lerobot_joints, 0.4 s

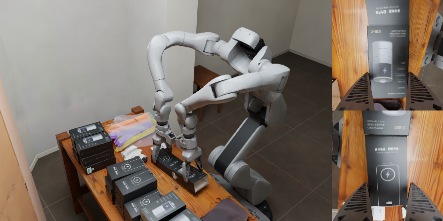R joints 56 -29 -148 -113 63 -37 12, 391 -175 53, 1 0 -100, 99 12 1, 111. L joints -53 1 134 -98 -107 58 5, 358 72 89, -2 21 -98, -99 -10 0, 102. Base. Head 0 49. Camera 1180 1017 1353, -47 -68 -56, -83 56 0
{"right_j1.pos": 56.1, "right_j2.pos": -28.5, "right_j3.pos": -148.3, "right_j4.pos": -113.2, "right_j5.pos": 62.7, "right_j6.pos": -36.5, "right_j7.pos": 12.2, "right_grip.pos": 92, "left_j1.pos": -52.8, "left_j2.pos": 0.9, "left_j3.pos": 133.6, "left_j4.pos": -98.1, "left_j5.pos": -107.4, "left_j6.pos": 57.7, "left_j7.pos": 5.5, "left_grip.pos": 85, "forward.pos": 0.0, "left.pos": 0.0, "turn_left.pos": 0.0, "pan.pos": 0.0, "tilt.pos": 49.3}

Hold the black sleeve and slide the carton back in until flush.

{"right_j1.pos": 56.1, "right_j2.pos": -28.5, "right_j3.pos": -148.3, "right_j4.pos": -113.2, "right_j5.pos": 62.7, "right_j6.pos": -36.5, "right_j7.pos": 12.2, "right_grip.pos": 94, "left_j1.pos": -52.6, "left_j2.pos": 0.7, "left_j3.pos": 133.4, "left_j4.pos": -98.0, "left_j5.pos": -109.7, "left_j6.pos": 57.8, "left_j7.pos": 7.3, "left_grip.pos": 83, "forward.pos": -0.1, "left.pos": -0.1, "turn_left.pos": 0.0, "pan.pos": 0.0, "tilt.pos": 49.2}
